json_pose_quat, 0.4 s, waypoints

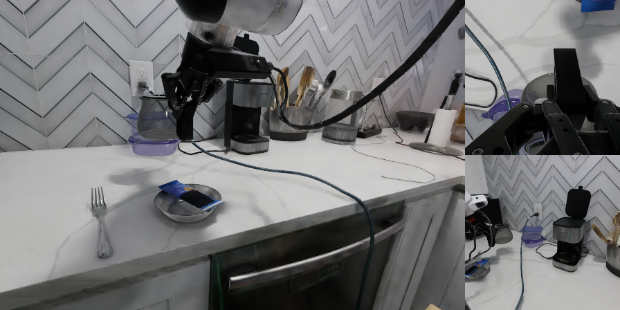R 561 120 187, 49 9 -87, -21 98 -1, 28. Camera 52 327 269, 79 -53 -31, -54 -84 5
{"arm": {"position": [0.561, 0.120, 0.187], "rotation": [0.256, -0.103, 0.961, 0.022], "gripper": 0.028}}

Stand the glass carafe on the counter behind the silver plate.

{"arm": {"position": [0.597, 0.201, 0.169], "rotation": [0.257, -0.106, 0.960, 0.032], "gripper": 0.000}}
